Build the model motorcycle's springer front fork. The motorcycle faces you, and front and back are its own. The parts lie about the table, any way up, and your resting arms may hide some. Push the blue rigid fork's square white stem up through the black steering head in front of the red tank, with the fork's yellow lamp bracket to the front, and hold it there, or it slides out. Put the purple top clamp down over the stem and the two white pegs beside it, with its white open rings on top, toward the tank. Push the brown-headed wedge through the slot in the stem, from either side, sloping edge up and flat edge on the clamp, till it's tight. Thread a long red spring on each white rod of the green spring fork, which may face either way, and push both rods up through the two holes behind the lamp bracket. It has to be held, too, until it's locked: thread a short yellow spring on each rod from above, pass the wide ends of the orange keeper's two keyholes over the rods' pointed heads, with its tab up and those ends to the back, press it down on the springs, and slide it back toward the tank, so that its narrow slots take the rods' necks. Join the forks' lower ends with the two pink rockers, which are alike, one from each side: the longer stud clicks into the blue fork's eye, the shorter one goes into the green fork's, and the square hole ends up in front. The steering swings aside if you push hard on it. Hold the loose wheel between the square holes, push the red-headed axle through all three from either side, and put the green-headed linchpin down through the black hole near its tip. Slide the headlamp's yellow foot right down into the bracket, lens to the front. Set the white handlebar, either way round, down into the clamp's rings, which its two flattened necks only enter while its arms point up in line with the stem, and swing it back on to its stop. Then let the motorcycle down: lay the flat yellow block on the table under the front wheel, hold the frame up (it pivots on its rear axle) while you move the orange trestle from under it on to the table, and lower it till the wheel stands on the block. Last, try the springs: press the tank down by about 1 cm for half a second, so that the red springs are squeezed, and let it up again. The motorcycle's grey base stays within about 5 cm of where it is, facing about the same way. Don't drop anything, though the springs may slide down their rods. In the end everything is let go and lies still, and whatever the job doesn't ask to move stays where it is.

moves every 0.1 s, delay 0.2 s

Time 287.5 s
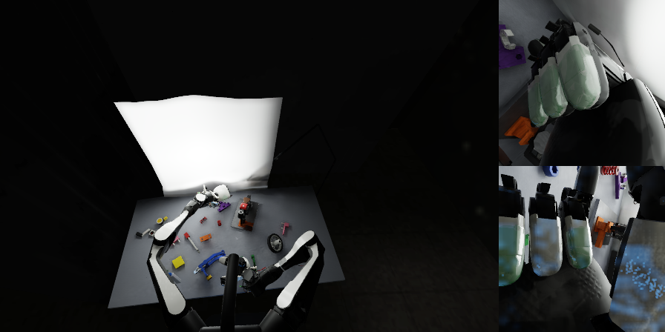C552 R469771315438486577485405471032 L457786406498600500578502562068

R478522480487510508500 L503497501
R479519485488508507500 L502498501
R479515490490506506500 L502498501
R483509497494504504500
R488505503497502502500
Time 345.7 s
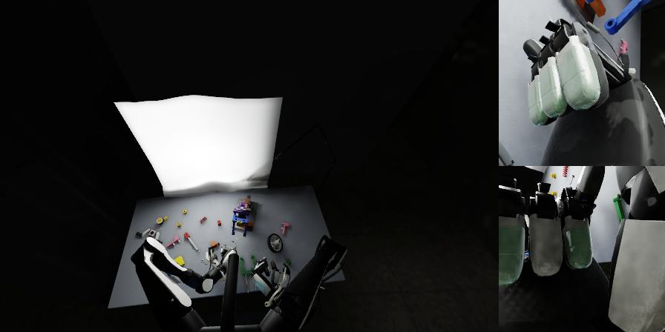C552 R525754309516574566595507470018 L466787327469584544587506549052

L523491474471506488490
L525489478472506486494
L528488483473506484500
L529487493475507483500
L529488499476508484500
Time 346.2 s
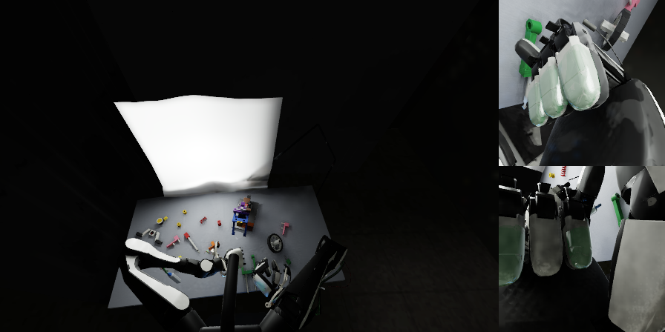C552 R526754309516574565595506470018 L479783313492600495594509534033

L524493506479508487500
L519499512482509491500
L513514512489510496500
L510524508490508499500
L507522500493505500500
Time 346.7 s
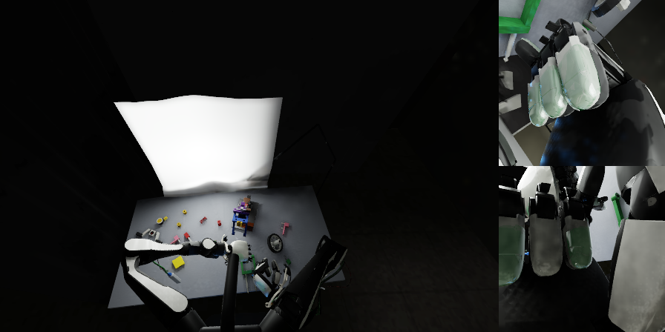C552 R526754309516574565595506469018 L491780313510590457598499520033

L505516497498502500500
L503507496
L501502498
hold
hold
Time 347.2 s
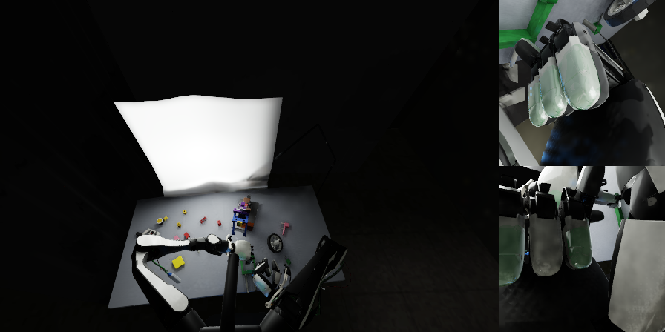C552 R526754309516574565595506469018 L493787313507586450599500515033

L501507498
L501513494
L501515490
L502513491
L502508495
L501507496
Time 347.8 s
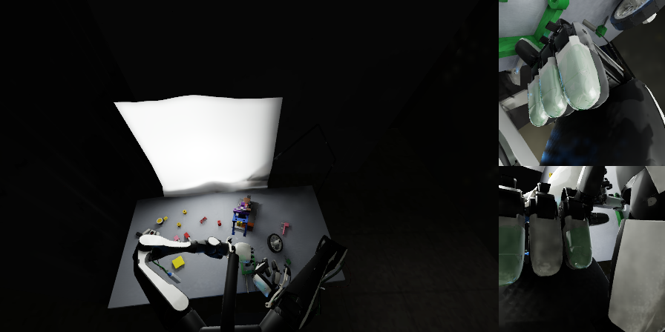C552 R526754309516574565595506469018 L493792311508587451599500514033

L501507497
L500508496
L500505497
L501504497499499501495
L501505497500500501495
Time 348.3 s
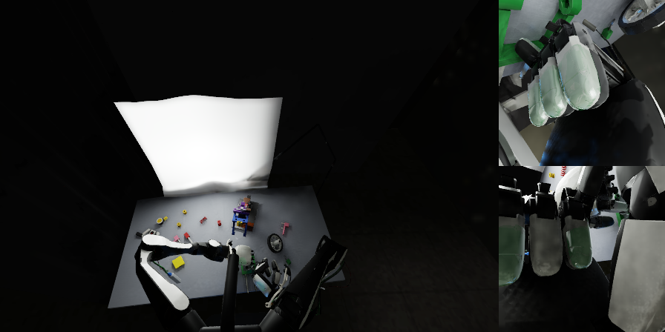C552 R526754309516574565595506469018 L493795309508587450599500515033

L501507497
L500504498500500500472
L500502499500499500472
L501501499500500500485
L500501499499500500494
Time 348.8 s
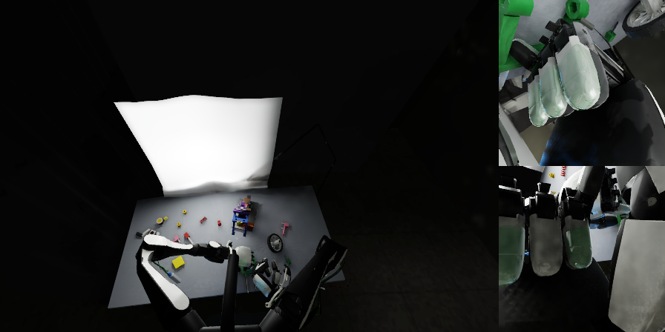C552 R526754309516574565595506469018 L494797309507587451599500515013

L500500499500500500494
L500501499500500500494
hold
hold
hold
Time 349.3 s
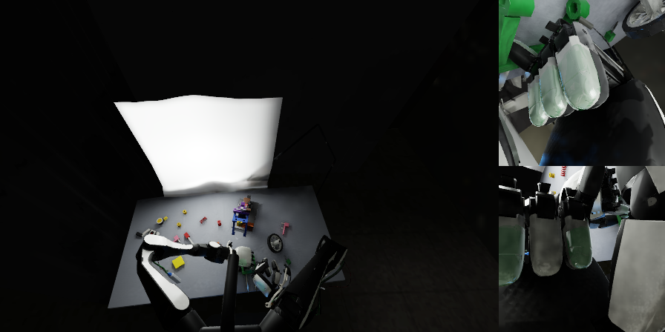C552 R526754309516574565595506469018 L494797309508586450599500516009

hold
R493502504500497503500 L500491501
R487503508500495506500 L500482503
R478496521508489509500 L491478507496496500494
R471489531514485511500 L483478510492491501494
R471478539523483509506 L475484513489488503494
R473470542529484508506 L474488515489488503494
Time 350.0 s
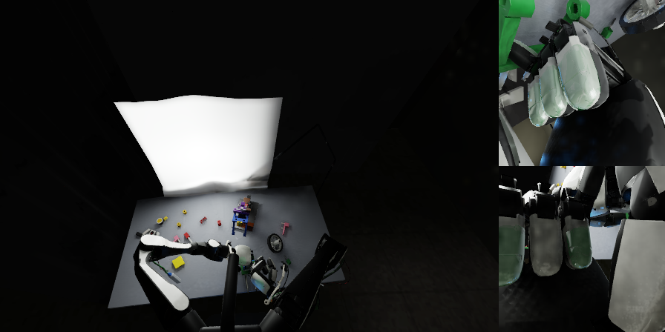C552 R520754313501574567596518479018 L492792308509582444598503520009

R469468536528489509508 L475489514488488502494
R465468529526493509507 L475490513487488502494
R450474509512496511509 L476489511487487502494
R440480494501498512508 L477488511488487501494
R435486476490495511507 L479486511487487500494
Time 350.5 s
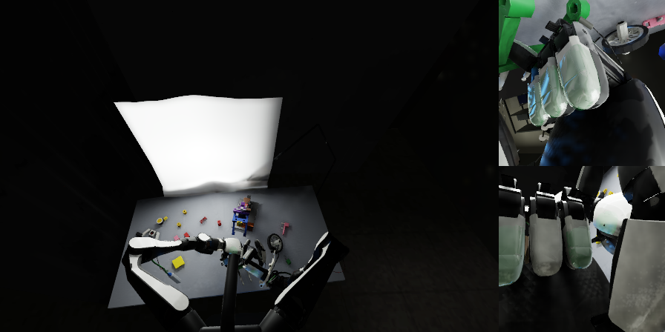C552 R504742328477541588594534508021 L481787312519567428591515538009

R437489466484492509506 L479485512486487500494
R443491461483489506505 L480482514486486499494
R448491459483487505505 L480480515486485498494
R456493465486487504505 L479474517484483497494
R463495472489488504505 L478470519482481496494
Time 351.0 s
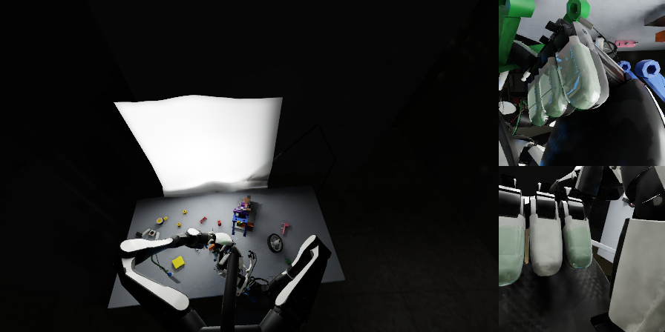C552 R477737317465552578589545509024 L472779315536546419581527552009

R475500487495493502500 L477462525481479493494
R484505498498497501500 L476456528480478490494
R492505502 L476450531479479487494
R497502501 L477446532479480485494
L483448525479488482494
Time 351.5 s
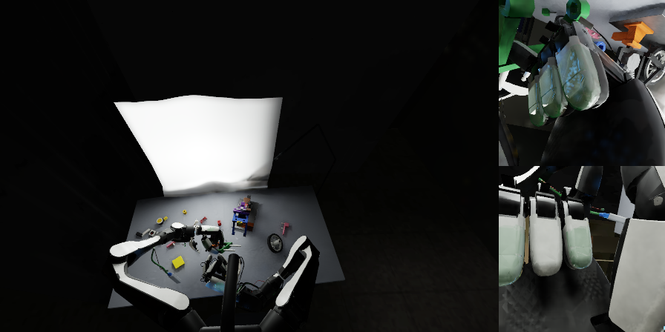C552 R464737309454560566586550514025 L464762325567510426565541564009

L488450518478495479494
L499472498480510483494
L507491480483521488494
L511499473485523492494
L511496473486520493494
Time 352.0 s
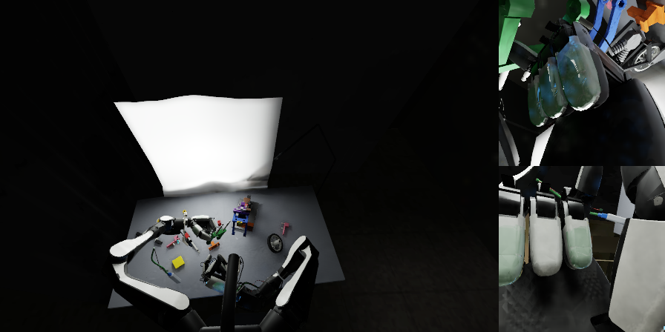C552 R464738309454560566586550514025 L458742331569463438571548551009

L509491480488514494494
L506487484489510495494
L504488491492506497494
L502490494495504497494
L501493498498502498494
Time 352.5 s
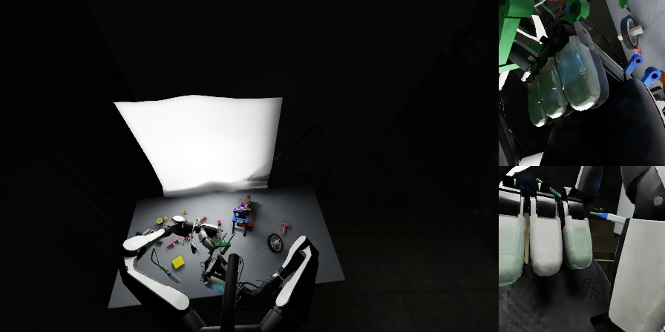C552 R464738309454560566586550514025 L462740320549443434584551518009

L501495499
L501496500
L500496500
L500496501
L500496500
L500497500
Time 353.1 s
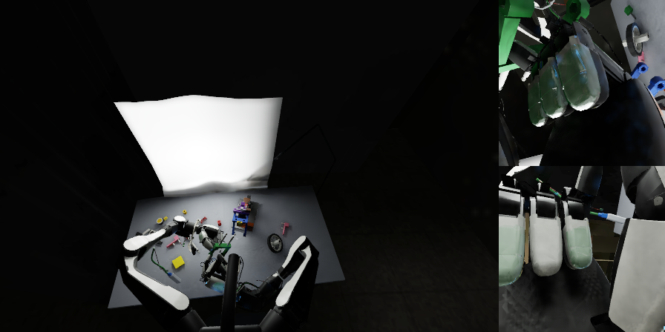C552 R464738309454560566586550514025 L462738319547440435585550515009

hold
hold
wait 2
R497505505
R494510510
R496508509
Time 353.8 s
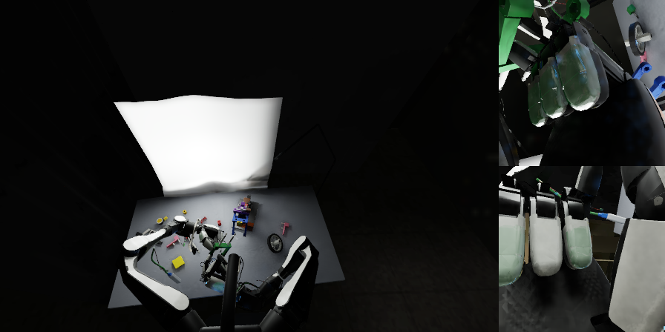C552 R463738310454560566585550515025 L463738319546440435586550514009

R496506508
R495506507
R495505507
R497504505
R497504504
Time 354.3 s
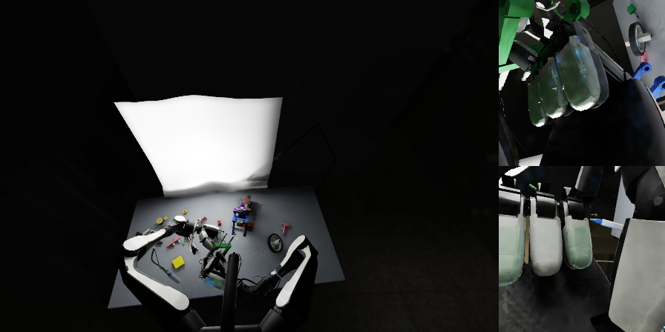C552 R461742313454560566586550514025 L463738319546440435586550514009

R497504505
R496504505
R496504505
R498502503500500501474
R499500501500500501474
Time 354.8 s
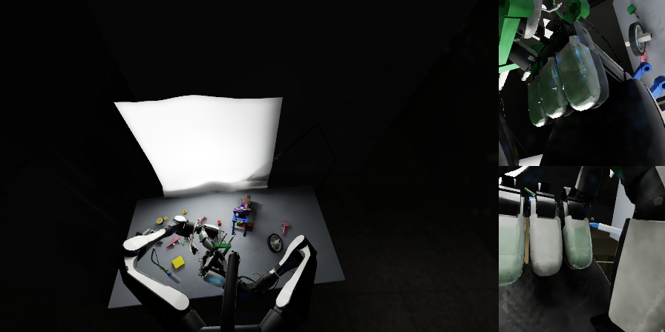C552 R460744316454560566586550514025 L463738319546440435586550514009

R500500500500501500485
R500500500500500500495
R500499500500500500495
R500500501500500500495
hold
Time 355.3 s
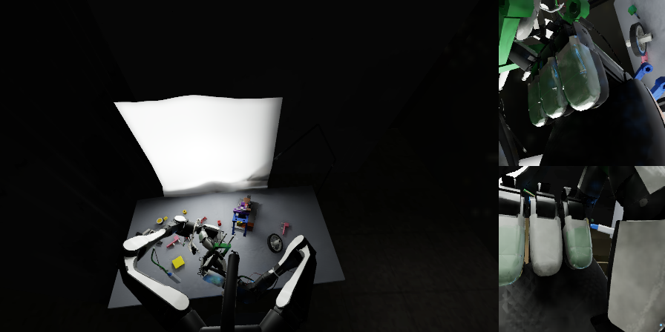C552 R459744316454560566585550514009 L462737319545439435586549514009

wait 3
L500500500500500500517
L500500500500500500517
L500500500500500500512
L500499499500501500509
L498504508500501500506
L496509518500500500505
L495522524505498502505
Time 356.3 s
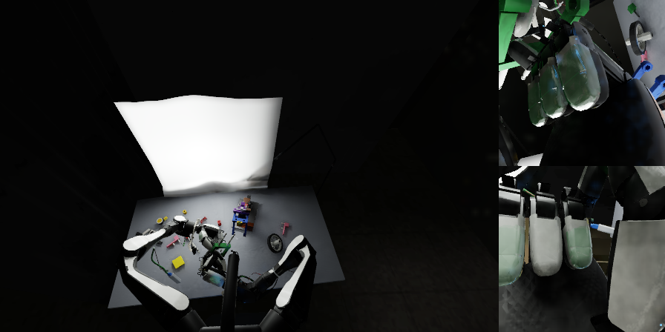C552 R459744316454560565585550514009 L462737320546439435586549514016

L494532524509498504505
L493535513515496506505
L494535502521495507505
L494529497522494507507
L494525497522494507507
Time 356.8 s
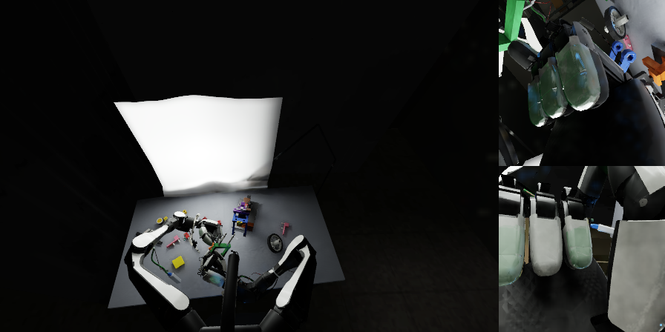C552 R459744316454560565585550514009 L460750328551455427583549527017

L494523499522495508508
L494522500522495508507
R508505502498503496495 L495523505525494509509
R516511505496505493495 L495523509528494511508
R531521507492508486495 L495520518529493512509
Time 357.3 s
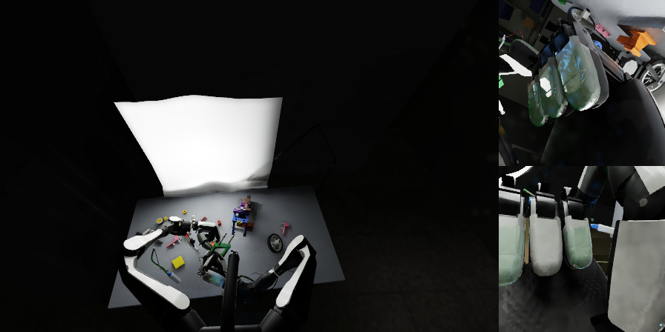C552 R459745316455560566586549514009 L458764328560496420574540554022

R544527509491511479495 L494516524529492512508
R547528509490512478495 L493515533528491514510
R545526508490511479495 L492513539526490515509
R536519505492508484495 L491513550525490516511
R530514503494506487495 L492513557523490516510
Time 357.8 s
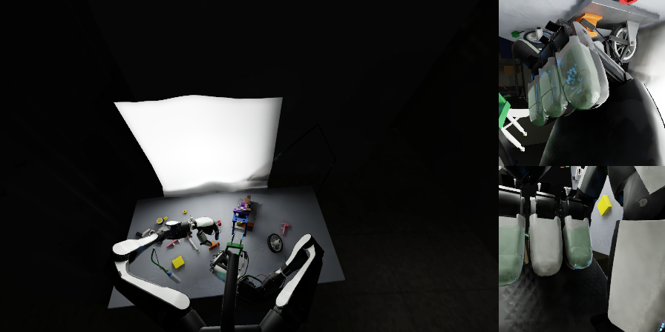C552 R476757320486578561597521494009 L455775341562551440560518578028

R521508501496504491495 L495512562519491515508
R514505500497503494495 L499512561515492513506
R506501500 L503515547511495511506
L508516531505496506505
L509515514502498503505
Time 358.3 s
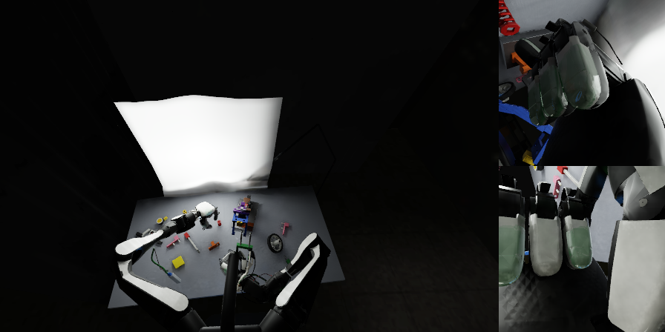C552 R487763321506584554599502485009 L450781370548584474547500588034

L507512503499499501505
L505507498
L500504499
L498502500
L498501500
